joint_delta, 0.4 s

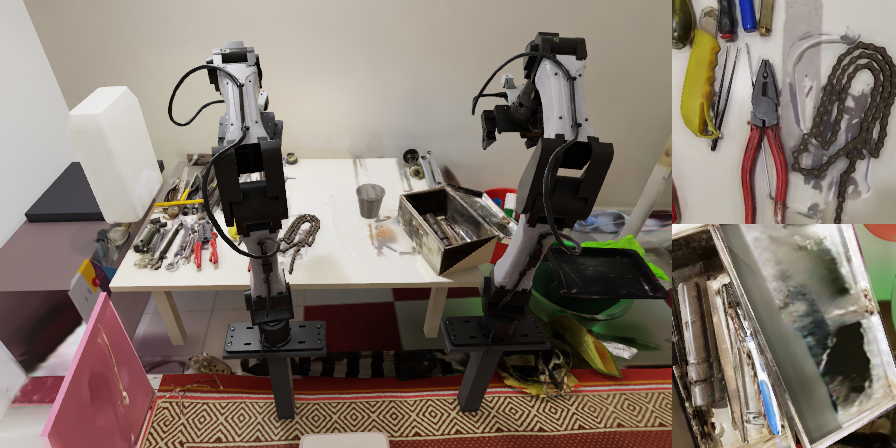R joints -14 78 99 -85 -5 -11, 275 -280 297, 45 -1 -89, -3 -100 0, 94. L joints 11 78 95 -80 5 11, 292 273 286, 46 0 -89, -3 -100 -2, 84. Camera -541 120 730, 78 -2 -62, -3 -100 0

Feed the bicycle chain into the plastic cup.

L426626376660496577466
